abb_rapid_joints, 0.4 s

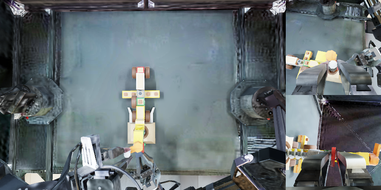R joints 42 45 -19 -83 99 24, -172 22 172, 86 51 -4, 0 7 100, 6. L joints -31 -8 8 34 57 -52, -138 48 294, 12 -70 -70, -99 -17 0, 11. Camera -1 1 700, 4 2 -100, 1 -100 -2
T_ROB_R: MoveAbsJ [41.9,44.6,-19.1,-83.3,99.5,24.0], vmax, fine, tool0;
T_ROB_R: g_MoveTo 6.4;
T_ROB_L: MoveAbsJ [-30.9,-7.9,7.9,34.2,57.3,-52.2], vmax, fine, tool0;
T_ROB_L: g_MoveTo 11.5;

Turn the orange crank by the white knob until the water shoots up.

T_ROB_R: MoveAbsJ [42.0,45.2,-20.0,-83.3,99.9,23.5], vmax, fine, tool0;
T_ROB_R: g_MoveTo 0.0;
T_ROB_L: MoveAbsJ [-27.2,-9.7,9.7,32.0,56.7,-49.9], vmax, fine, tool0;
T_ROB_L: g_MoveTo 0.0;
